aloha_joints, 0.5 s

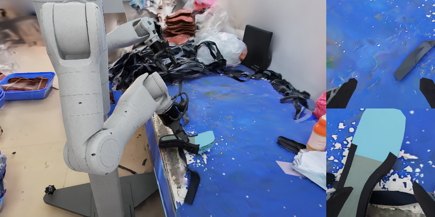R joints -92 -60 42 -122 76 35 -79, 319 -81 99, 50 -2 -87, -1 -100 2, 76. L joints 104 -54 -118 -103 12 25 -79, 384 349 205, 50 -44 -75, -75 -65 -12, 76. Camera 75 -765 683, 19 82 -54, 97 -23 0
[1.810, -0.945, -2.066, -1.800, 0.205, 0.430, -1.374, 0.93, -1.597, -1.056, 0.738, -2.122, 1.332, 0.619, -1.381, 0.92]

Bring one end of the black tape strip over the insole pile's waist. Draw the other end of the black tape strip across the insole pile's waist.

[1.295, -0.723, -1.279, -1.522, 0.333, 0.219, -1.440, 0.84, -1.592, -0.219, 0.861, -2.219, 1.165, 0.795, -0.330, 0.86]
